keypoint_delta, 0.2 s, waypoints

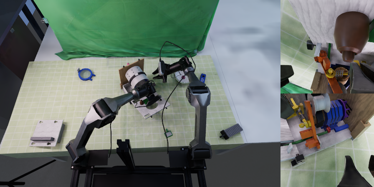R 101 877 633, -75 65 8, -6 -19 98, 28. L 24 878 511, -11 89 45, -83 17 -53, 6. Camera 934, 0 87 49, 100 0 0

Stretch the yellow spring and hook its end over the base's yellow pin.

R500500500500499504500501496 L497501502499499500489502495
